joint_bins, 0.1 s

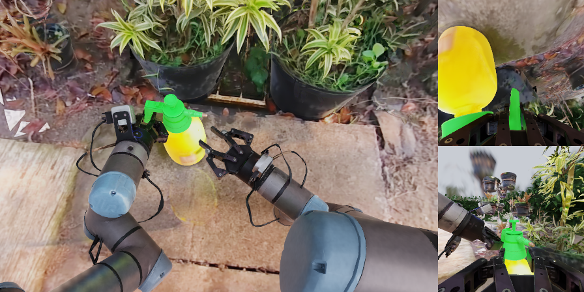R joints 83 -54 126 -253 -28 -179, 533 0 249, 57 82 0, 82 -57 0, 42. L joints 49 -78 132 -193 -54 -7, 602 172 215, 85 4 -53, 12 95 28, 20. Camera 264 -44 867, 37 3 -93, 7 -100 0

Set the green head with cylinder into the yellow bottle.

127 128 128 128 129 128 122 128 129 128 127 128 128 0
